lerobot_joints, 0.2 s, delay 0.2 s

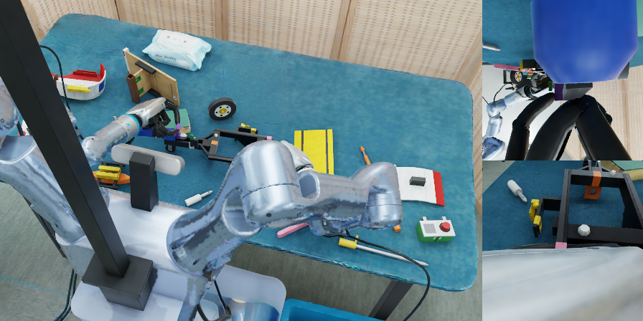R joints 30 -99 12 -60 -97 46 40, 373 -143 36, -17 87 -46, 98 20 1, 4, tips -3 102 102, -23 108 135, -25 80 84, -39 82 69, -57 80 62. L joints -56 -98 -3 -105 23 87 15, 389 92 101, 20 -88 -44, 98 20 3, 19, tips 24 95 111, 55 111 138, 46 80 85, 53 84 62, 67 80 48. Camera -353 -277 1058, 57 15 -80, 27 -96 1
{"right_j1.pos": 30.0, "right_j2.pos": -99.2, "right_j3.pos": 11.8, "right_j4.pos": -60.5, "right_j5.pos": -96.9, "right_j6.pos": 45.9, "right_j7.pos": 39.9, "right_grip.pos": 4, "right_thumb_x.pos": -2.9, "right_thumb_y.pos": 101.6, "right_thumb_z.pos": 101.6, "right_index_x.pos": -23.4, "right_index_y.pos": 107.6, "right_index_z.pos": 135.3, "right_middle_x.pos": -24.6, "right_middle_y.pos": 80.5, "right_middle_z.pos": 83.6, "right_ring_x.pos": -39.2, "right_ring_y.pos": 82.0, "right_ring_z.pos": 69.1, "right_little_x.pos": -56.7, "right_little_y.pos": 80.0, "right_little_z.pos": 61.6, "left_j1.pos": -55.8, "left_j2.pos": -97.5, "left_j3.pos": -2.8, "left_j4.pos": -104.7, "left_j5.pos": 22.6, "left_j6.pos": 86.7, "left_j7.pos": 14.6, "left_grip.pos": 18, "left_thumb_x.pos": 24.3, "left_thumb_y.pos": 94.8, "left_thumb_z.pos": 110.5, "left_index_x.pos": 55.1, "left_index_y.pos": 111.2, "left_index_z.pos": 137.7, "left_middle_x.pos": 46.2, "left_middle_y.pos": 79.9, "left_middle_z.pos": 84.7, "left_ring_x.pos": 53.1, "left_ring_y.pos": 84.2, "left_ring_z.pos": 61.8, "left_little_x.pos": 66.8, "left_little_y.pos": 80.2, "left_little_z.pos": 48.3}

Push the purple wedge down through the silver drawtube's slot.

{"right_j1.pos": 29.8, "right_j2.pos": -99.3, "right_j3.pos": 12.1, "right_j4.pos": -60.7, "right_j5.pos": -96.4, "right_j6.pos": 45.8, "right_j7.pos": 39.3, "right_grip.pos": 0, "right_thumb_x.pos": -3.4, "right_thumb_y.pos": 101.4, "right_thumb_z.pos": 102.4, "right_index_x.pos": -23.3, "right_index_y.pos": 107.1, "right_index_z.pos": 135.0, "right_middle_x.pos": -24.6, "right_middle_y.pos": 80.5, "right_middle_z.pos": 83.6, "right_ring_x.pos": -39.2, "right_ring_y.pos": 82.0, "right_ring_z.pos": 69.1, "right_little_x.pos": -56.7, "right_little_y.pos": 80.0, "right_little_z.pos": 61.6, "left_j1.pos": -55.1, "left_j2.pos": -100.5, "left_j3.pos": -3.8, "left_j4.pos": -106.6, "left_j5.pos": 21.1, "left_j6.pos": 92.2, "left_j7.pos": 16.2, "left_grip.pos": 0, "left_thumb_x.pos": 24.5, "left_thumb_y.pos": 94.7, "left_thumb_z.pos": 111.0, "left_index_x.pos": 54.9, "left_index_y.pos": 110.4, "left_index_z.pos": 137.4, "left_middle_x.pos": 46.2, "left_middle_y.pos": 79.9, "left_middle_z.pos": 84.7, "left_ring_x.pos": 53.1, "left_ring_y.pos": 84.2, "left_ring_z.pos": 61.8, "left_little_x.pos": 66.8, "left_little_y.pos": 80.2, "left_little_z.pos": 48.3}
